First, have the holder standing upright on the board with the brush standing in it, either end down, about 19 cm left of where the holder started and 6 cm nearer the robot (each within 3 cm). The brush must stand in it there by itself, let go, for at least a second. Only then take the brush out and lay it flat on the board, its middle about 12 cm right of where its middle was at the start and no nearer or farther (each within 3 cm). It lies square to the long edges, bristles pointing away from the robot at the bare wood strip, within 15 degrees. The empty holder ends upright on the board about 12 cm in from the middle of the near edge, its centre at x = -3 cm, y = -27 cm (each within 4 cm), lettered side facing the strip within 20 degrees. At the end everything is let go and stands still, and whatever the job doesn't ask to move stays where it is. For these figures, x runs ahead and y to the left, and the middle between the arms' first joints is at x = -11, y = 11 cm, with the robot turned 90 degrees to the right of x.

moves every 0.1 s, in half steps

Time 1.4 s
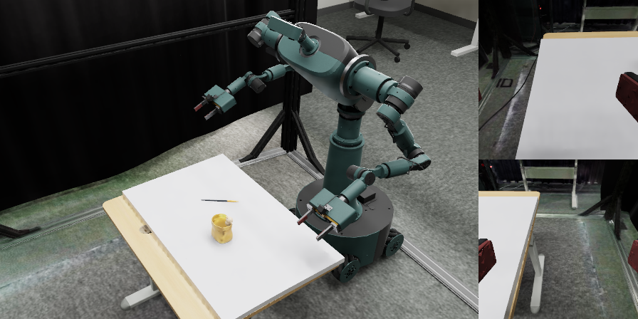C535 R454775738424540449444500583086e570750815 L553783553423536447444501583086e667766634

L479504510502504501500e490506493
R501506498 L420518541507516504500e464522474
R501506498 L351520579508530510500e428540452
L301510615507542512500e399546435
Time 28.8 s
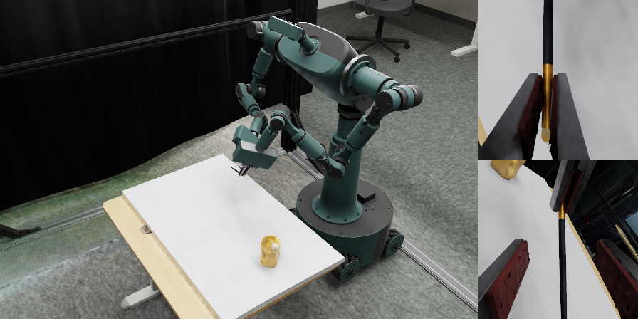C535 R500783649474523406429429502041e505770788 L500783633458589517590539520005e588764619

R463532476502500501500e486500481
R457538474e484498477
R478518486e491500489
R495504497
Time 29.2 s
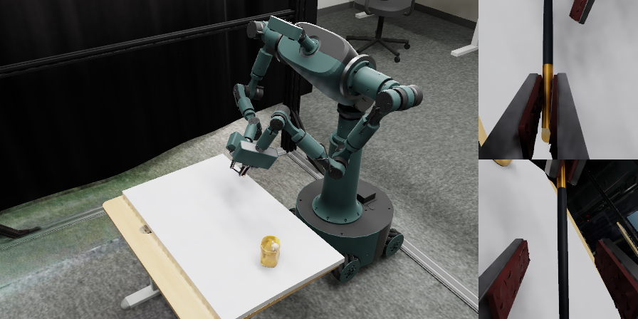C535 R494789646473524407430429502041e502770786 L500783633458589517590539519005e588764620

hold
hold
hold
R500500500500500500460
R500500500500500500460
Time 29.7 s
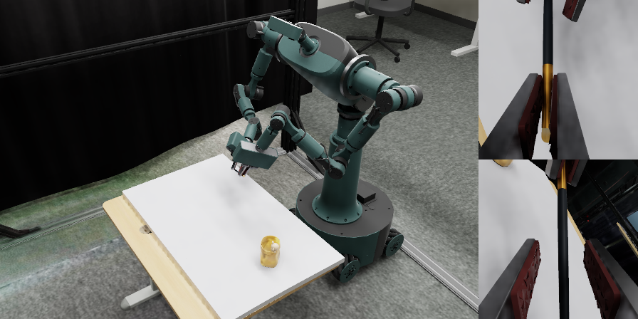C535 R494789646473524407430429502018e502770786 L500783633458589517590539519005e588764620

R500500500500500500473
R500500500500500500492
hold
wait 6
L499500502500500500517
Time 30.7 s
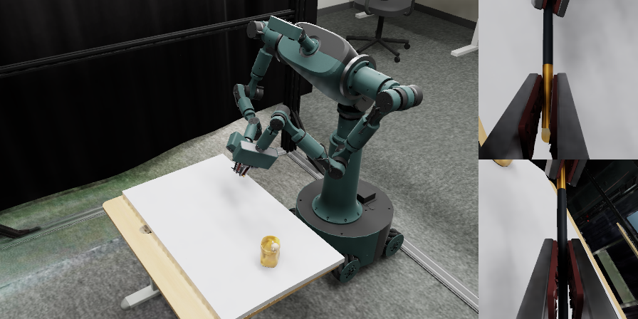C535 R494789646473524407430429502005e502770786 L500783633458589517590539519009e588764620

L500500500500500500517
L502500501500500500509
hold
hold
hold
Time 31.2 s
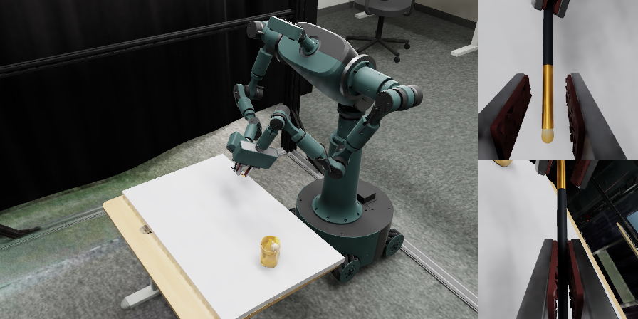C535 R494789646473524407430429502005e502770786 L500783634458589517590539519022e588764620

L516464501500500500514
L531428501500500500514
L518450502501500503505
L504486501
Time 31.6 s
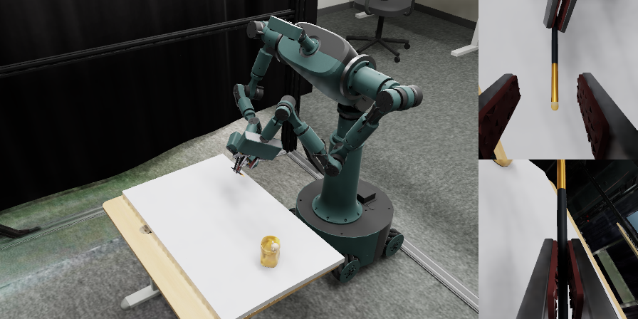C535 R494789646473524407430429502005e502770786 L503773634457588518590540519036e585762621

hold
hold
hold
R488498499499504497496e501500496
R452496497497520486496e507504486
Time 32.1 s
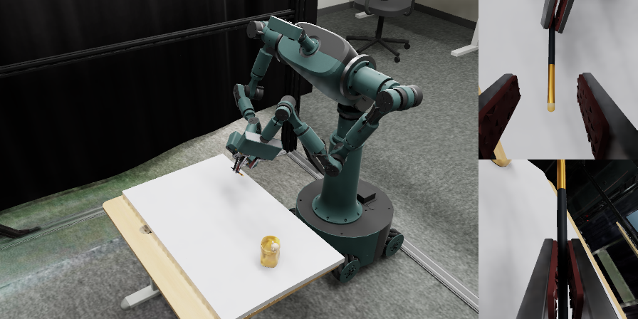C535 R494788646473524407430429502005e502770786 L503773635457588518590540519036e586763621

R410498498497540472496e518508469
R383508506497556457496e526510457
R377526522495566446496e533510447
R390548539498570438496e538508443
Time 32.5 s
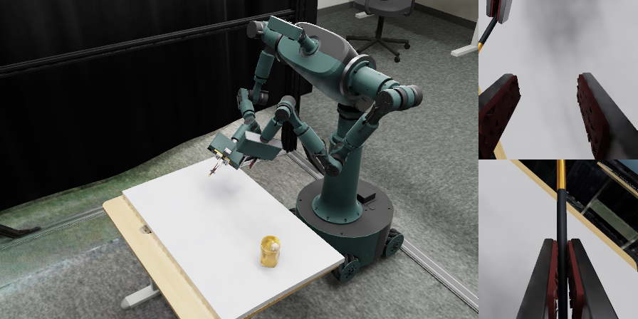C535 R468792649444537425419457540005e508772776 L503774635457588518590540519036e586763621

R416568554501572433496e540506440
R453582560504568433496e540502440
R491586557504558436496e538500446
R517578550507548442496e534498456
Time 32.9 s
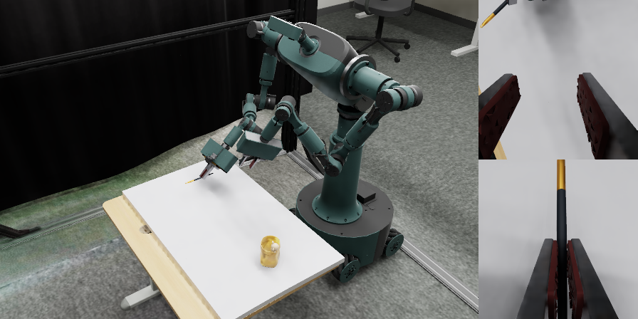C535 R459809661441567456434492575005e516772765 L503774635457588518590540519036e586763621

R529560539507536454496e527498463
R524534521503520473496e518498481
R512512508501506491496e507500493
hold
